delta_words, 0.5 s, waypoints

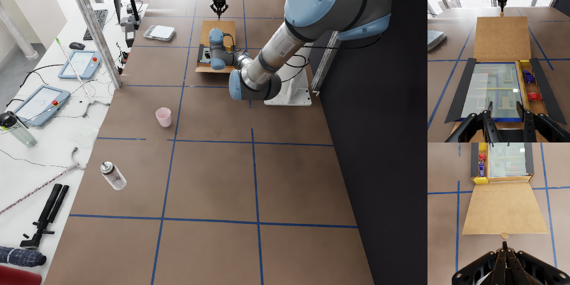R 33 906 1707, -1 100 -10, -100 0 5, 0. L 14 979 1332, 2 84 54, 100 0 -5, 60. Camera 1020, 0 82 57, 100 1 0

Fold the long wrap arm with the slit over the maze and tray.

R left 1 up 1 near 25 tipaway 0 L right 3 down 3 near 1 tipaway 0 close 1
